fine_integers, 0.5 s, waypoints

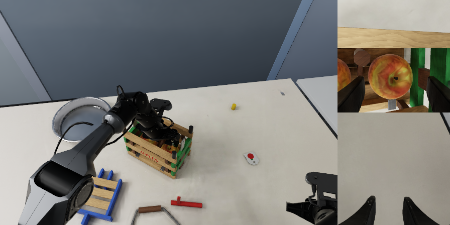R 145 -409 139, 39 -46 -79, -41 -86 30, 28. L 416 -28 110, 6 -44 -90, -56 -76 33, 70. Camera 0 7 746, 65 -7 -76, -10 -99 0
14493,-40929,13935,26008,-4590,6865,2816,41560,-2768,11038,25995,-7837,2621,7030

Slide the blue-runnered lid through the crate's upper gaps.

14473,-40924,13932,26052,-4514,6937,2790,41189,-2422,17813,25863,-7413,4431,6944
